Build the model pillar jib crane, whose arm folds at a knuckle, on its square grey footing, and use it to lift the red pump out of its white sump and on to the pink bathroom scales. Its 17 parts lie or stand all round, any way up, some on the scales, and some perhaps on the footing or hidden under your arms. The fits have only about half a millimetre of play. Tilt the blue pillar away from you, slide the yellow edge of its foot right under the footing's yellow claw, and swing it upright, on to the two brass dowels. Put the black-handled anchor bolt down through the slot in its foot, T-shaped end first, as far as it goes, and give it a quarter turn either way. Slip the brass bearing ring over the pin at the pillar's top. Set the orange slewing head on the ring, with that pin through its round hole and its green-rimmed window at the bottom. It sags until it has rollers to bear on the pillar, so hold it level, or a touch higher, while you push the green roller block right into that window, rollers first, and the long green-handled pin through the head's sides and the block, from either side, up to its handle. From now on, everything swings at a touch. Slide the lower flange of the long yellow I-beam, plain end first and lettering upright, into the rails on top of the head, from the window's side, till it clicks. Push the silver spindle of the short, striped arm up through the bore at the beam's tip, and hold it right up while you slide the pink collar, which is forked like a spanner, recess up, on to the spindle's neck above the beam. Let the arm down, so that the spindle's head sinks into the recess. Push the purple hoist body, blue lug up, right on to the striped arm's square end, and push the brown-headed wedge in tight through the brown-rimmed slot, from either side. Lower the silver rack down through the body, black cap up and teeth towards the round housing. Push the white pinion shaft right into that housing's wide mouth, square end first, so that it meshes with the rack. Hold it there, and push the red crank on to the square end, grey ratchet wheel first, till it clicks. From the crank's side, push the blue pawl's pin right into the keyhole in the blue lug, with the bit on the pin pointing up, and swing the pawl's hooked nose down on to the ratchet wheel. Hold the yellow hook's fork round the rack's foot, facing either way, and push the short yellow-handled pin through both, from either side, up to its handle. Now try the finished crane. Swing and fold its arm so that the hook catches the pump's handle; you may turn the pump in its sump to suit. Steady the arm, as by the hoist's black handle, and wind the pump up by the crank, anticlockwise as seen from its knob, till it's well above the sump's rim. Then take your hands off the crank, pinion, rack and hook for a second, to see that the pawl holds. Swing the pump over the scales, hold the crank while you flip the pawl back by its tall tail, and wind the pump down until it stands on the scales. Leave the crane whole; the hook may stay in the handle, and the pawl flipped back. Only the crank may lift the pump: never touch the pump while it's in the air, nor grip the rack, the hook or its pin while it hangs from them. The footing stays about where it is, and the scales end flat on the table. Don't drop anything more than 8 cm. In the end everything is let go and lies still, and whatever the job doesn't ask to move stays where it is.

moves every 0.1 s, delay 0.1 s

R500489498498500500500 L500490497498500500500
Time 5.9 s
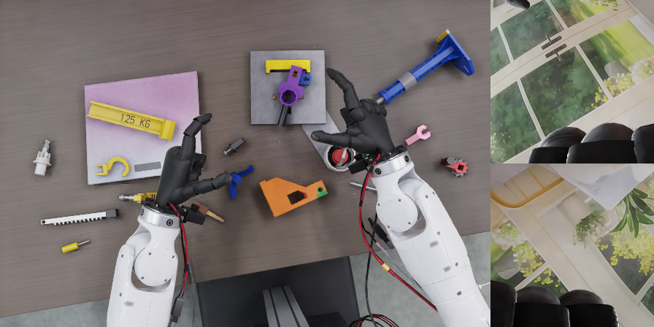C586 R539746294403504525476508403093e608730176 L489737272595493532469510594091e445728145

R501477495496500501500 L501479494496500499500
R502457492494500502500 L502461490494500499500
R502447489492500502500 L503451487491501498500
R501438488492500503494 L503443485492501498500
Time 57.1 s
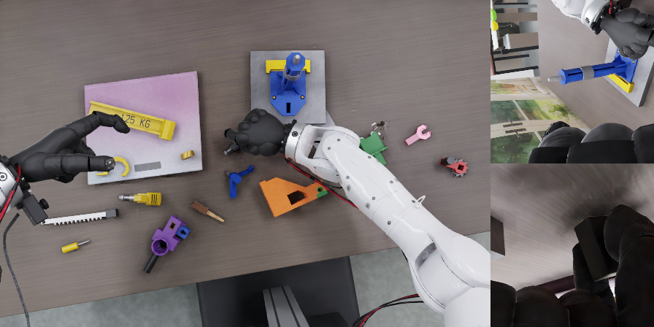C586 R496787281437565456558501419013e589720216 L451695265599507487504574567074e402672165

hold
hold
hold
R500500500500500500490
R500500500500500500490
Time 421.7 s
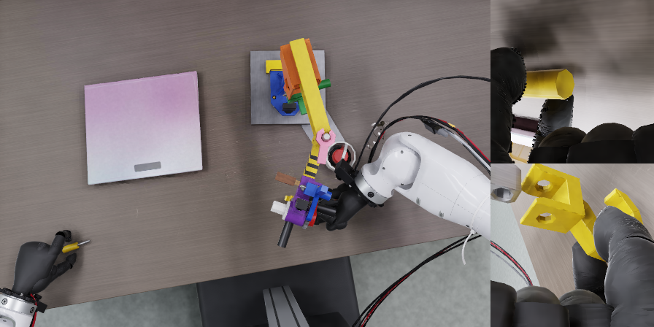C586 R531780247434570526532496595007e618697224 L402789223568570522468501595022e406688158

L498501500
L498501500
L498501500
L498501500
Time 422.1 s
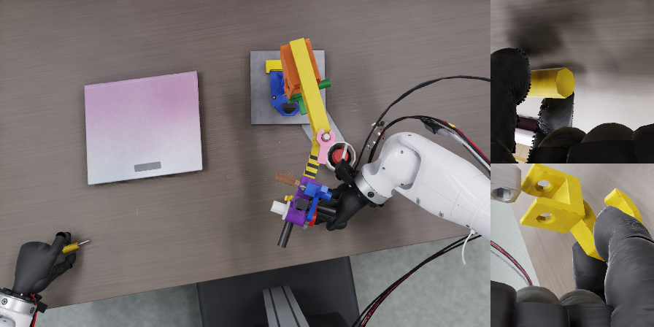C586 R531780247434570526532496595007e618697224 L402789223568570522468501595019e406688158

L498501500
L498501500
L497501500
L497501500
L497501500
L497501500
L497501500500500501484
L497501500500500501484
L497501500500500501489
L498501500500500501490
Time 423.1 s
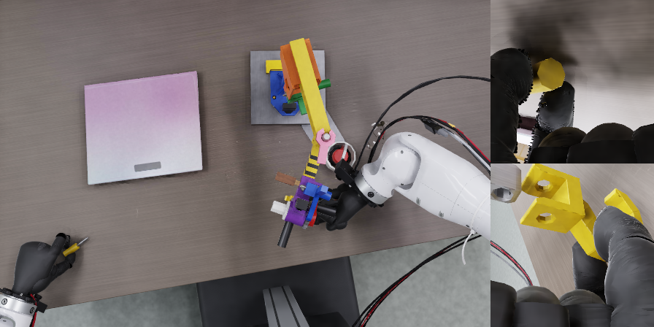C586 R531780247434570526532496595007e618697224 L402788223568570522468501595013e406688158

L498501500500500501490
L497498500
L498495500
L498489500
L500483502
L500477503
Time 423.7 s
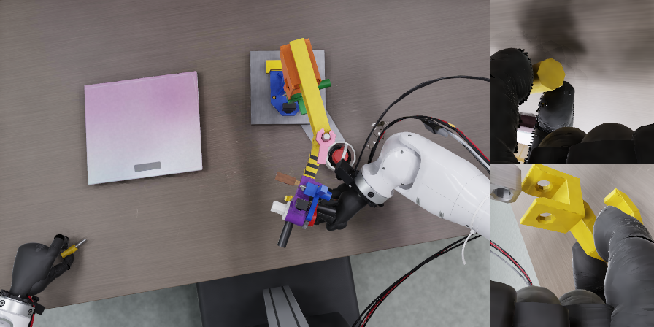C586 R531780247434570526532496595007e618697224 L401786222567571521468501595013e405685156

L500474503
L500482503
L501493503
L502498502
